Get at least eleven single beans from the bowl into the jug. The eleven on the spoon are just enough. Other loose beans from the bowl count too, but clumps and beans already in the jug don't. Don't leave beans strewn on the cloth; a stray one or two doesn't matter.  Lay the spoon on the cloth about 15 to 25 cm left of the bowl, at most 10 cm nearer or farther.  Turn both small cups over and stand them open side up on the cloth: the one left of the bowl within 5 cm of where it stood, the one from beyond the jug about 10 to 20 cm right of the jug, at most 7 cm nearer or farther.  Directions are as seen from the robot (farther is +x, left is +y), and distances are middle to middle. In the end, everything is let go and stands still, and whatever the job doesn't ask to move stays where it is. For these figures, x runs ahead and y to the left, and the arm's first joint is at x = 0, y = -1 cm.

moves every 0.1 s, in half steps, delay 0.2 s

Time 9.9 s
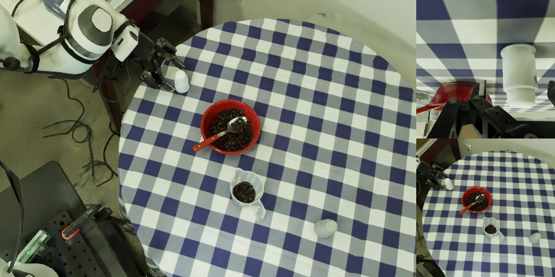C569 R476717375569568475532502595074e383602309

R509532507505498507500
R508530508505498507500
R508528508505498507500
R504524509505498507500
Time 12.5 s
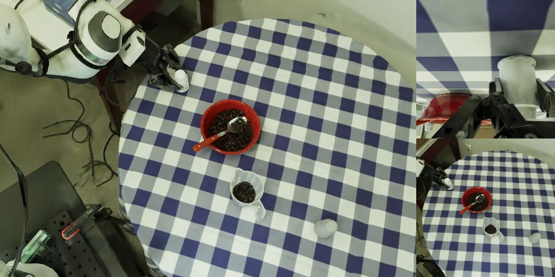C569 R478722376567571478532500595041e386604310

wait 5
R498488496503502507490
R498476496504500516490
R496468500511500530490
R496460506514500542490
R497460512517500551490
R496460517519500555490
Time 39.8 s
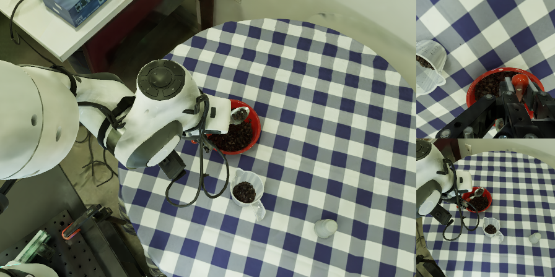C569 R490691319512599510439499579017e421550254

R476474412495538509490
R478482407495540509490
R481488408495538509490
R485490415494536507490
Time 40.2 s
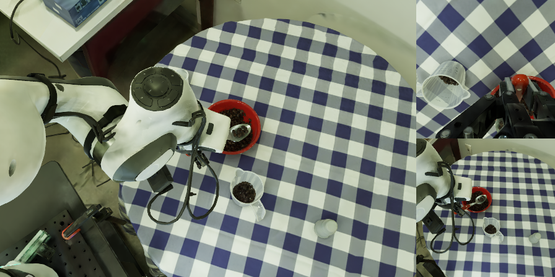C569 R487686307508599507453498588017e415546245

R490490430495530504490
R494490440494526502490
R498490449494522502490
R500492454494518501490
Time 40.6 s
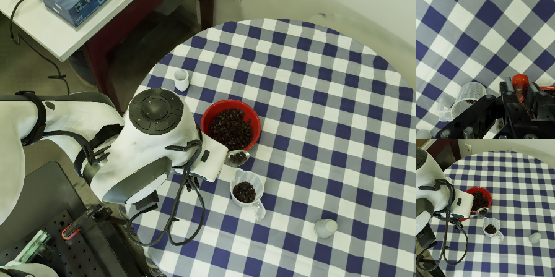C569 R484685297505600504466497594017e411544239

R504492459496516500490
R507494465496514500490
R507494466496514500490
R506494469496512500490
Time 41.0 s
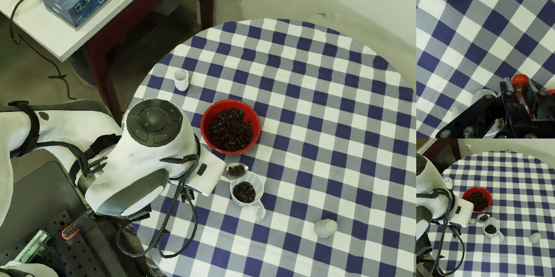C569 R483685292503600503473497596017e409544236

R506494469495512498490
R507494471495512498490
R509494475495510498490
R511494480495508498490
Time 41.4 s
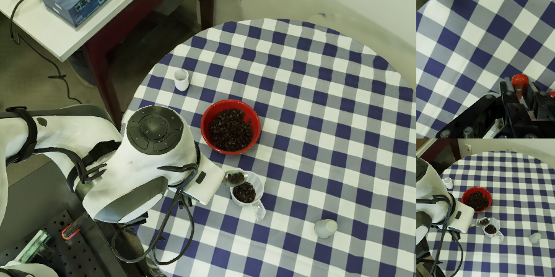C569 R482684289502600503477498597017e408544235

R513496484495506498490
R513496486497506497490
R514496487497504497490
R514496487497504497490
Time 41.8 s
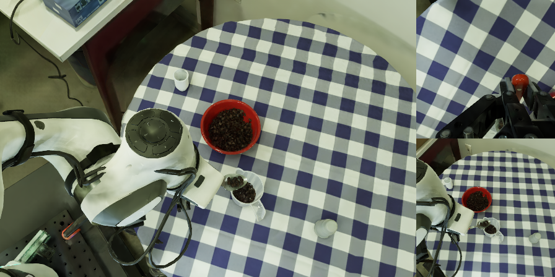C569 R482684288502600503478498598017e408544234

R511496491
R508498494
R504498500
hold
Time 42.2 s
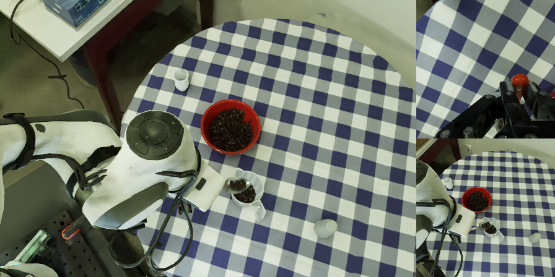C569 R483684286503600501480499598017e408544234

R500500504
hold
hold
hold
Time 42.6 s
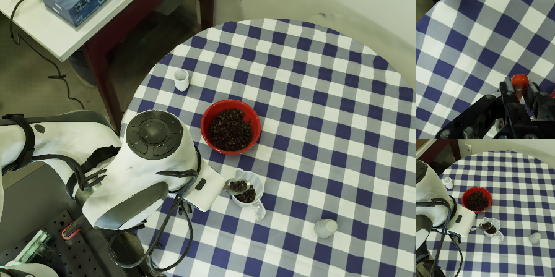C569 R483684287503600501480499598017e408544234

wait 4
R504498500498500505490
R507492501498500510490
R515484504497500519490
R523480508496500526490
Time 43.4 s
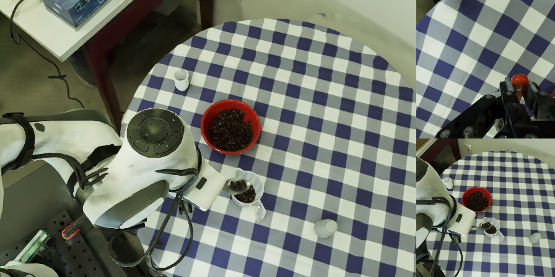C569 R483683286502600500480500598017e408544234

R530478509496498532490
R536480513496498536490
R542486517495498539490
R545490520496496541490
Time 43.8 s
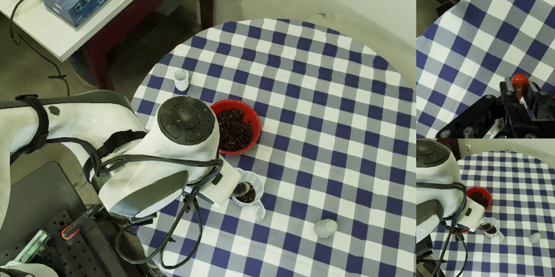C569 R485678286489599497481501598017e410544236

R551496522494496542490
R553500523494496542490
R558502523496498541490
R560502522496498541490
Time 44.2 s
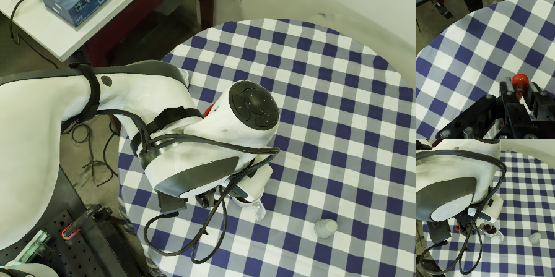C569 R489673287470595493481502598017e419547243

R562502524496498541490
R565502525496498541490
R568504527498498542490
R566506528498498540490
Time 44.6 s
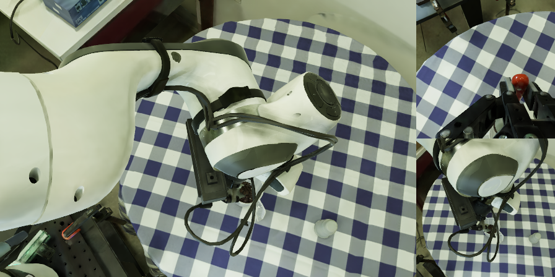C569 R495670287452587489481502598017e431553252

R557512526500498530490
R552514526500496526490
R546512526502496521490
R540508527502498519490
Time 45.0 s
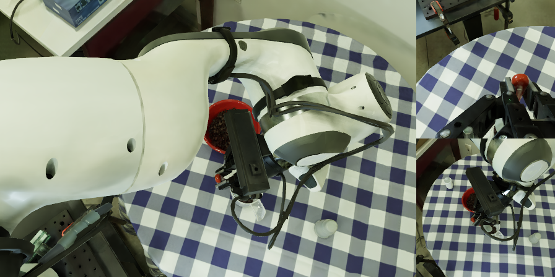C569 R502669288438577486481503598017e443562259

R537508526503498518490
R532510523504498514490
R531512522505498513490
R529512522505498513490
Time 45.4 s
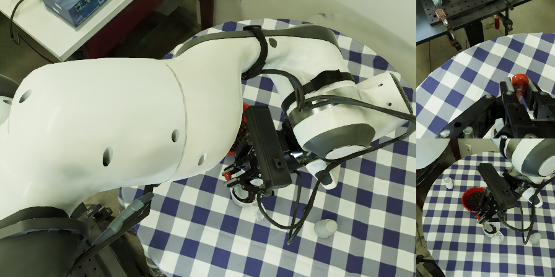C569 R505668289432571484481503598017e450570262

R530512524506500515490
R525514524505500511490
R522516521505500507490
R515518520506498504490
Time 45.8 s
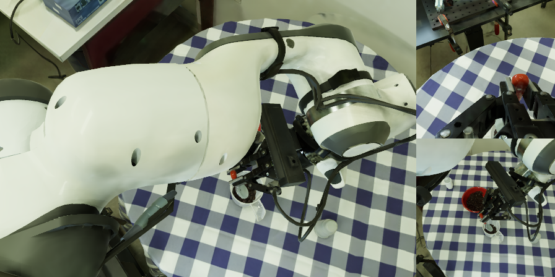C569 R508667290428567484481503598017e454575263

R511516521507498501490
R509514520507498501490
R508512518507498501490
R506512515505500502490
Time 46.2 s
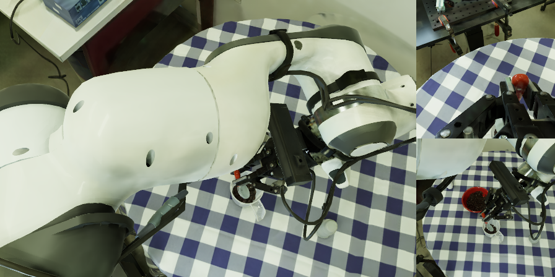C569 R509668290427567484480503598017e456578264

R504510509
R503506503
hold
hold
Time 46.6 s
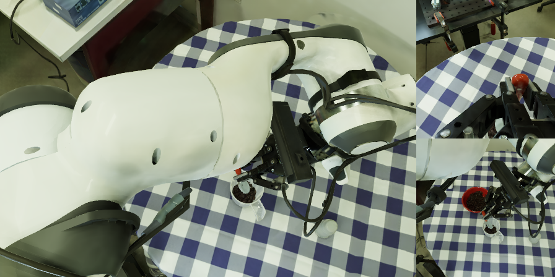C569 R509670293427566485480500598017e457579265

R501496497
hold
hold
hold
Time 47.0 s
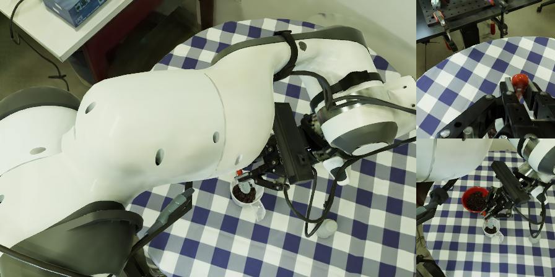C569 R510670292427566485480500598017e457579265

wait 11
R486490497502500490490
R474482496504500483490
R457466492506500469490
R441452488509498459490
R428454505507502451490
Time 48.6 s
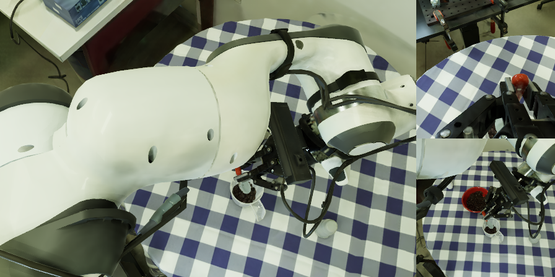C569 R509669293430570486481500598017e453574263

R419462524505506446490
R422492566501512447490
R427520599497516451490
R438542620494520455490
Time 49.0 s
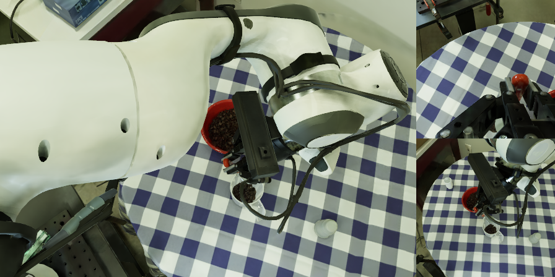C569 R502662298447585491483500599017e438560259

R450554632492522456490
R460556635492524456490
R467552636492524456490
R471548636494524455490
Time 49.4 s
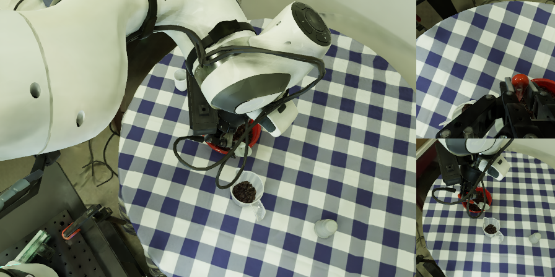C569 R493669318465593494494504600017e427554259

R475546641494524455490
R479550644494524455490
R480554648495524457490
R483556653495524457490
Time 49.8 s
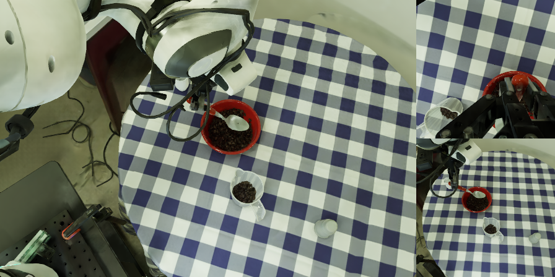C569 R486674339484599495507507600017e422555266

R487556658495524457490
R489554663495524457490
R493556666494524455490
R496556669494524455490
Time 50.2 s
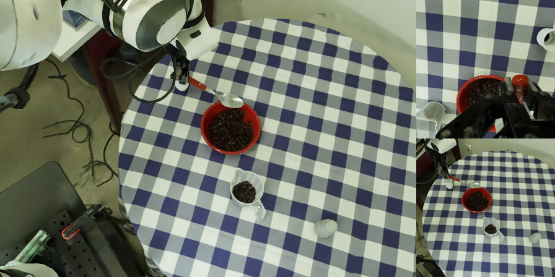C569 R480681359502600493521507598017e418560277

R496558674496524454490
R498572664496522454490
R499586650492520456490
R506608617492514460490
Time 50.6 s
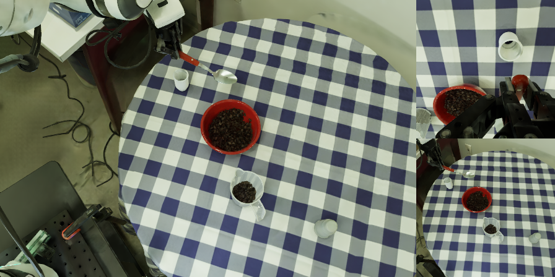C569 R475688381520597489533503594017e413572292

R511626593491510465490
R520636561491506469490
R524638540491504473490
R523618527492502477490
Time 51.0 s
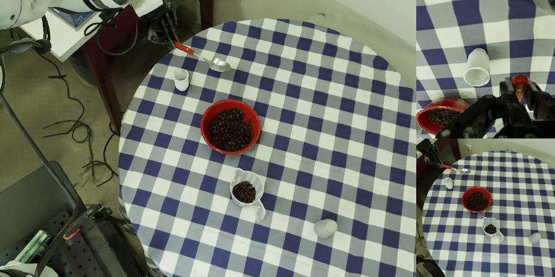C569 R473704393534593484540501592017e408590304

R519600524494500481490
R515576524498498486490
R512560523500498489490
R509546520501498493490
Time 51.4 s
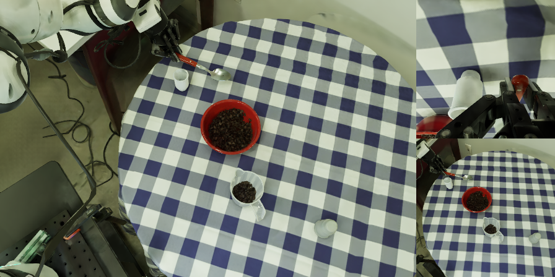C569 R474720394541589480541502591017e407604310

R509540520502498495490
R508530518
R507522517
R509516516
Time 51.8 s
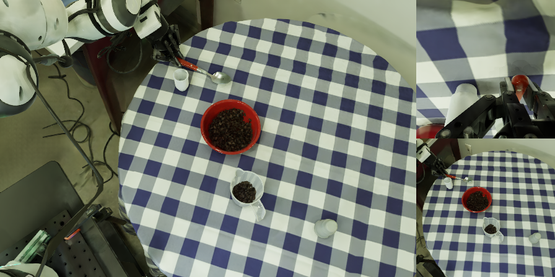C569 R475725395543588479541502591017e407609311

R508512514
R508512514
R507514512
R507514512501500497523
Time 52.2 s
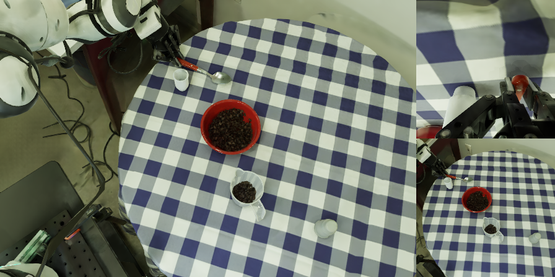C569 R475725395543588480541501591017e407611311

R506512508502500499523
R503508507502500499523
R499504503501500502515
R496500502501500502506
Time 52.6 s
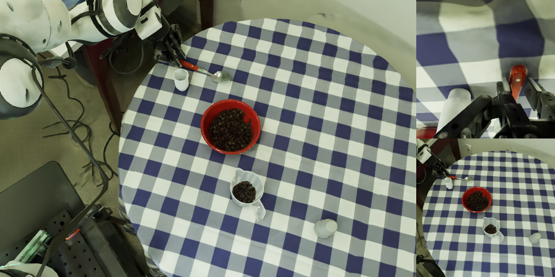C569 R476727396545587480540500591033e408612312

R496498502
R496496500
R497498497
R497498497
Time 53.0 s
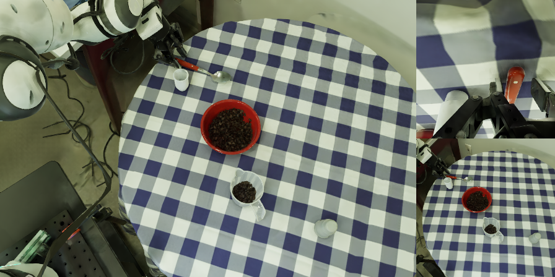C569 R476727397544588481540500591040e408613312

R498498496
R498498496
R498498496
R498498496
R498498496
R498498496
R498498496
R498498496
R498498496
R498498496
R498498496
R498498496
R498498496
R498496496
R498496496
R499496498
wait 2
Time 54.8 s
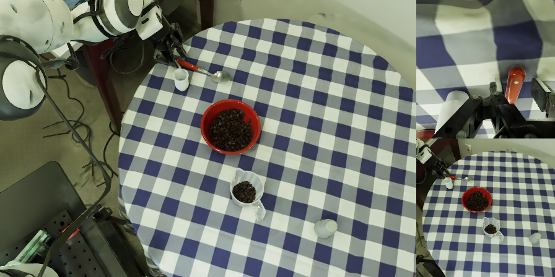C569 R476727397544588480541500591040e408613312

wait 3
R496474502499502498500
R493448503497506499500
R487416505497512497500
R485394506497516497500
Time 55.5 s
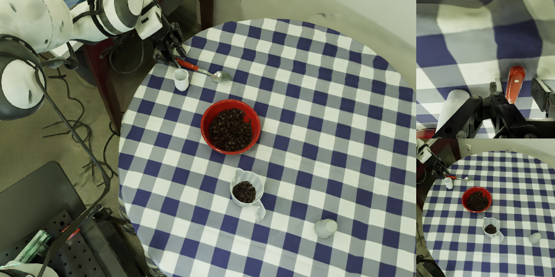C569 R475725397544588480541500591040e408611311

R487382505498520494500
R492380501498522494500
R520402470497526493500
R548424440495530493500
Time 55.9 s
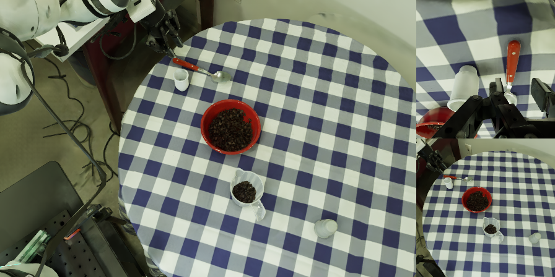C569 R473708396543586474547502588040e407604310

R576460409495532493500
R593486387496532495500
R597502376498532496500
R598506373499532498500
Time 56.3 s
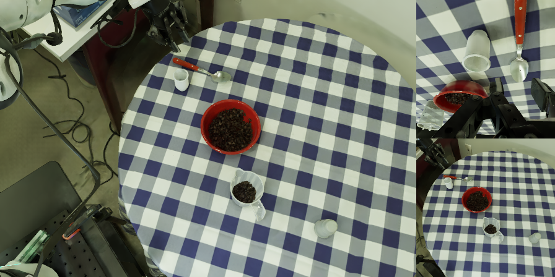C569 R482698386543583465558504581040e408598308

R596504379501530497500
R595504381503530497500
R595502386505530496500
R596502388505528496500
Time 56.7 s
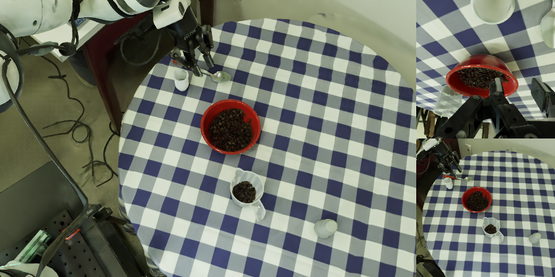C569 R498698366539580455570506571040e412594306

R596502389505528496500
R596502389505528496500
R599504390504530494500
R600504392504530494500
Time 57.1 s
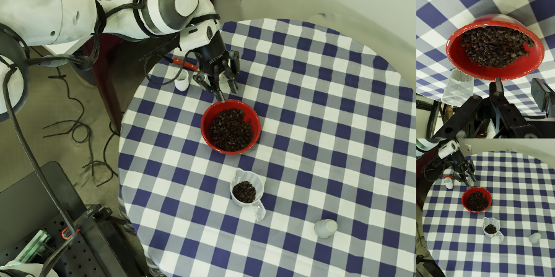C569 R513698346534578447579507561040e418591303

R603504395504530494500
R606504396503528492500
R610506397503528492500
R612510396501528491500
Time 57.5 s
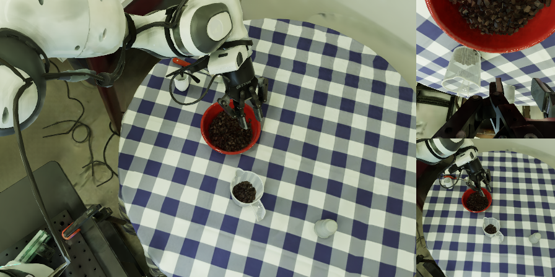C569 R527697327527576441587506549040e425591300

R615512397501526491534
R618514400499526492534
R622516403498526490532
R622520404496526491523
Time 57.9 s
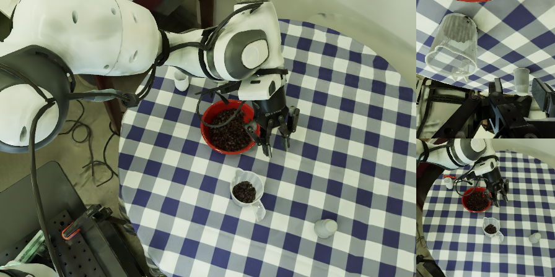C569 R541696307521575437593505536051e434593297

R619528408495524493514
R615536414495522493506
R603542430495518493500
R593546443496516495500
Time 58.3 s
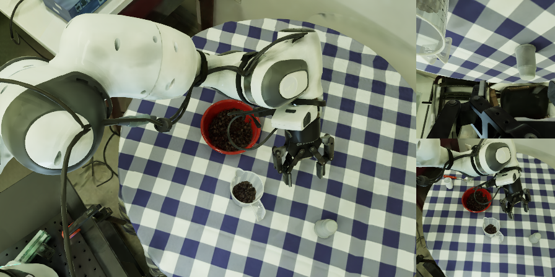C569 R556697289513573433597502522074e445599293

R574542464496512495500
R562538482496508495500
R544528501
R532520515
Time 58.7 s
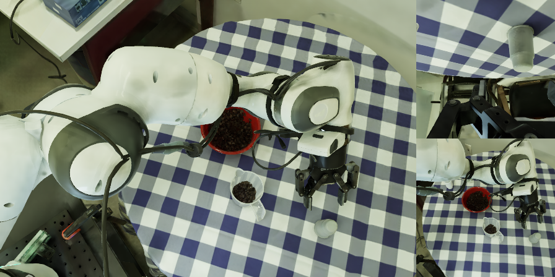C569 R565702278508571430599502514074e454608289

R522516521
R518512523
R517512519
R517512514
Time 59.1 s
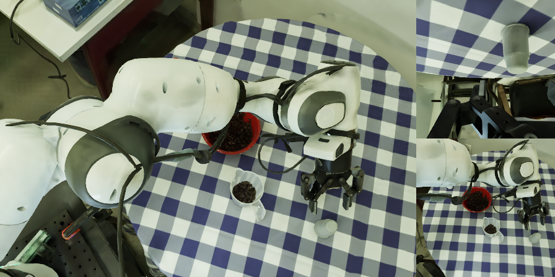C569 R567703278508570430599501513074e456613287

R519510514
R517506514
R515498515
R511492515
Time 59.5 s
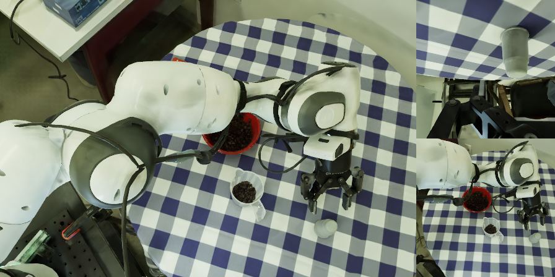C569 R568705278508570429599501512074e457615287

R507490510
R502492506
hold
R497500497
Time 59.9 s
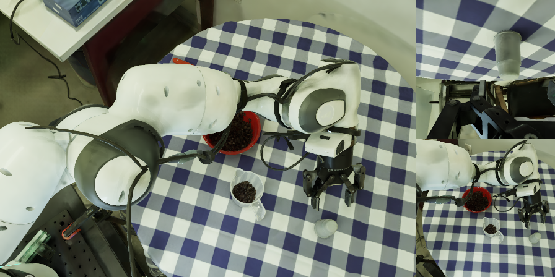C569 R569704280510570430599500514074e457617287

R496500495
R497500497
R495500498
R496500500
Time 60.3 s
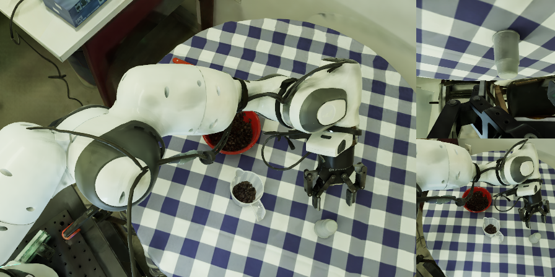C569 R570704280510570430599500513074e458617287

R496500500
R496500500
R496500500
R496500500
hold
R496500502
R497498503
R497498503
R499498503
hold
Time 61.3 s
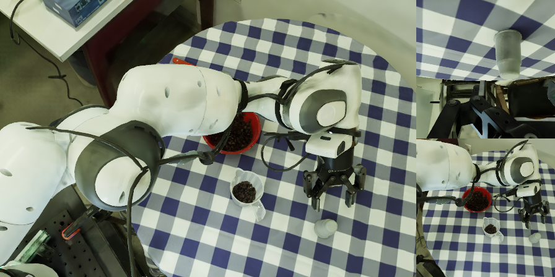C569 R569705279509570429599500513074e457617287

hold
hold
hold
hold
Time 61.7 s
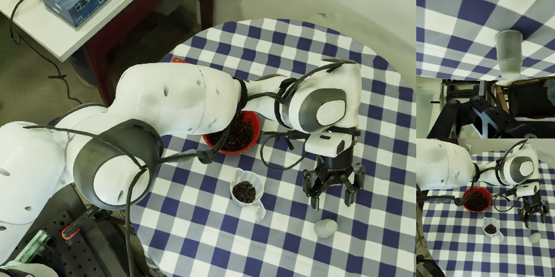C569 R569704280509571430599500513074e457616287

hold
hold
hold
hold
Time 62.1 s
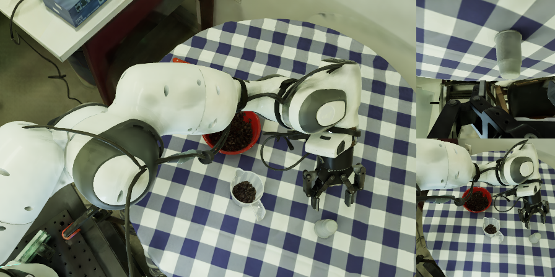C569 R569705280509571430599500513074e457616287

R503520488
R505542476
R507560465
R509568459
R510560463
R513554469
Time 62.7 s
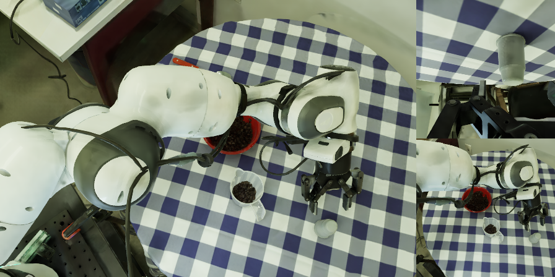C569 R568710276509571430599501514074e458617287

R511546476
R511542480
R511536485
R512532486
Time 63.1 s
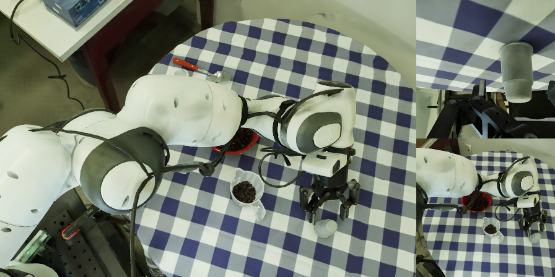C569 R569716272509571430599502514074e459619286

R512530486
R512530486501502497500
R510530487
R511528489
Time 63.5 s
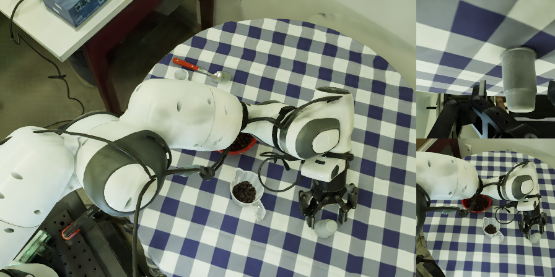C569 R569719271509571430599502514074e459621285

R511526489
R509522492
R508520494
R509518496
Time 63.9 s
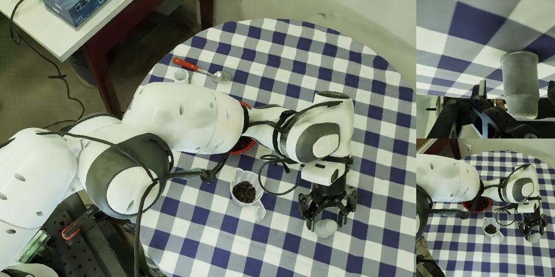C569 R569720269509571430599502514074e460621285

R509516496
R509514496500502496460
R509514496500502496460
R509512496500502496460
